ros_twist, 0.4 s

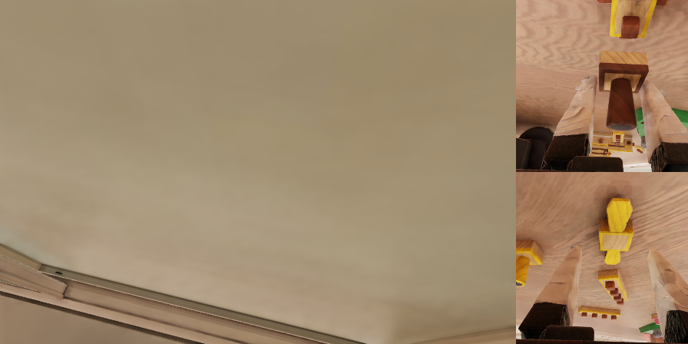R 9 -626 53, 22 26 -94, -77 63 0, 50. L -11 502 88, 1 -36 -93, 100 8 -2, 30. Camera 521 97 952, -45 -9 -89, -19 98 0

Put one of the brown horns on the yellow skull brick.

right_twist: {linear: {x: 0.000, y: 0.000, z: 0.000}, angular: {x: 0.00, y: 0.00, z: 0.00}}
right_gripper: {position: 0.049}
left_twist: {linear: {x: 0.007, y: 0.006, z: -0.024}, angular: {x: 0.02, y: 0.00, z: 0.00}}
left_gripper: {position: 0.000}
